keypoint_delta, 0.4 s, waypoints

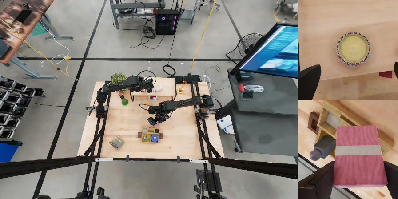R 52 909 200, -28 89 -37, 82 42 39, 50. L -62 788 464, 8 87 49, 99 -1 -15, 79. Camera 1037, 0 91 42, 100 0 0

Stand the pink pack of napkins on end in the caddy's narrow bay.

R445526497546501472546460425 L500500500504500500495500501
